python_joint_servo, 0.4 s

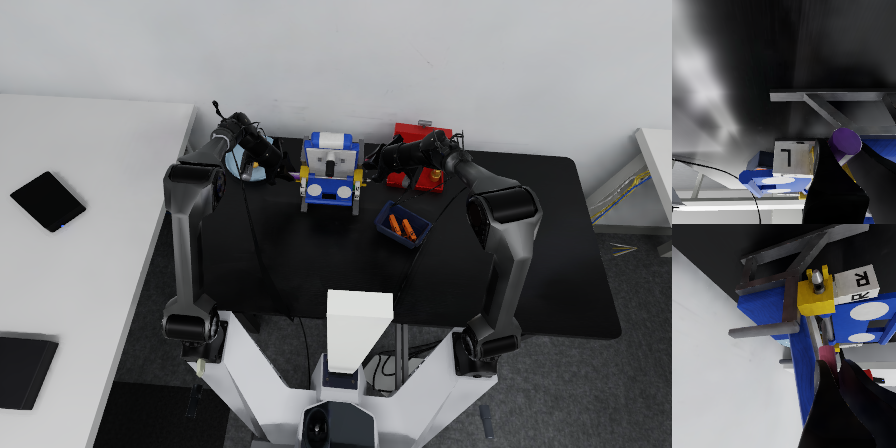R joints 16 117 -82 56 39 88, 451 -59 199, 32 61 -72, -91 40 -7, 11. L joints -2 136 -102 -36 64 -75, 463 161 110, 1 -53 -85, 100 -2 3, 20. Camera -150 14 988, 46 1 -89, 5 -100 2
right.servo_j([0.274, 2.049, -1.422, 0.973, 0.682, 1.542])
right.gripper.move(0.011)
left.servo_j([-0.042, 2.367, -1.772, -0.633, 1.119, -1.317])
left.gripper.move(0.020)

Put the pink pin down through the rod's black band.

right.servo_j([0.257, 2.115, -1.456, 1.033, 0.694, 1.522])
right.gripper.move(0.000)
left.gripper.move(0.009)
